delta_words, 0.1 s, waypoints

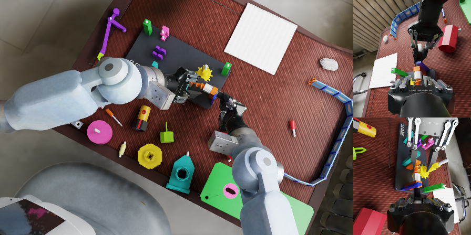R 131 1060 220, -13 70 70, 38 -62 69, 18. L 69 1026 240, 65 75 13, -42 49 -77, 35. Camera 1118, 0 99 15, 100 0 0

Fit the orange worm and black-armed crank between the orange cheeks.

R left 7 away 2 tipaway 7 cw 1 tipright 6 close 18 L right 1 tipaway 0 open 1
